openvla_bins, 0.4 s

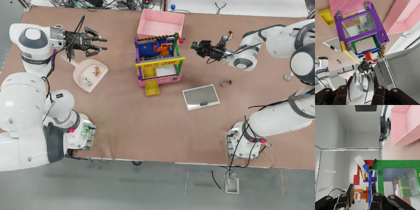R 213 -349 993, -93 -35 12, 1 30 95, 30. L -261 -301 829, 88 -5 48, -7 -100 3, 33. Camera 1090, 1 -32 -95

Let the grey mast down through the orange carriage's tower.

170 140 136 106 137 132 90 128 128 128 128 128 128 102
